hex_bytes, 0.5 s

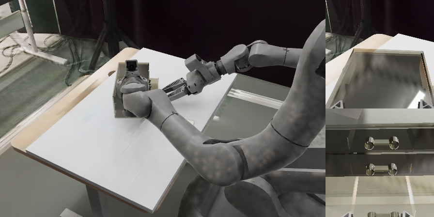R 11 788 1021, -85 53 -2, -2 1 100, 47. L -106 694 989, -11 45 89, 99 0 12, 73. Camera 811, 1 64 77, 100 -1 0

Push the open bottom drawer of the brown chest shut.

8D17FE96080080080099A8057FE80480080080065A
